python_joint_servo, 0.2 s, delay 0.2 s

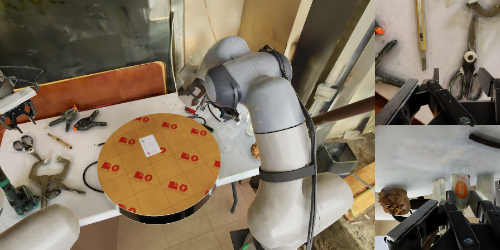R joints 14 45 -6 -92 -35 98 144, 561 -384 55, -38 -69 -62, 88 -48 -1, 26. L joints 33 32 -13 -97 4 121 -27, 596 533 119, -10 -10 -99, -73 68 1, 57. Camera -187 -10 865, 67 -12 -73, -17 -99 0
right.servo_j([0.241, 0.793, -0.108, -1.598, -0.619, 1.712, 2.516])
right.gripper.move(0.026)
left.servo_j([0.578, 0.550, -0.224, -1.688, 0.072, 2.105, -0.478])
left.gripper.move(0.057)

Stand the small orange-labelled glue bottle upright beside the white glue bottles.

right.servo_j([0.249, 0.821, -0.113, -1.568, -0.602, 1.694, 2.527])
right.gripper.move(0.000)
left.gripper.move(0.056)
